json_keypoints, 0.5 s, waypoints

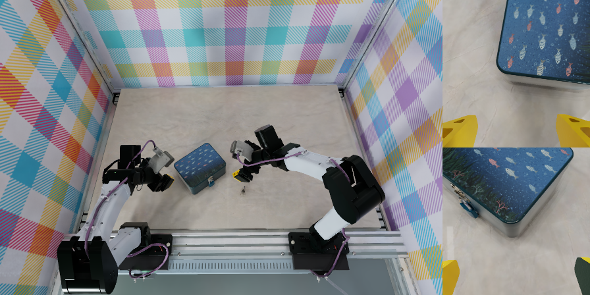R 279 -36 98, 18 69 -70, 97 -23 2, 92. L 234 239 113, 45 -40 -80, -70 -71 -4, 62. Camera -165 9 966, 51 2 -86, -1 -100 -3
{"right": {"points": [257.3, -119.7, 181.2, 224.5, -23.2, 96.7, 333.2, -49.3, 98.7]}, "left": {"points": [180.3, 286.1, 209.6, 205.4, 209.5, 111.8, 262.5, 267.9, 114.8]}}

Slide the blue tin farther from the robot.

{"right": {"points": [288.3, -107.9, 179.7, 231.6, -17.3, 101.4, 343.7, -16.4, 101.5]}, "left": {"points": [165.7, 277.9, 200.5, 174.4, 199.5, 101.4, 238.5, 249.5, 100.8]}}
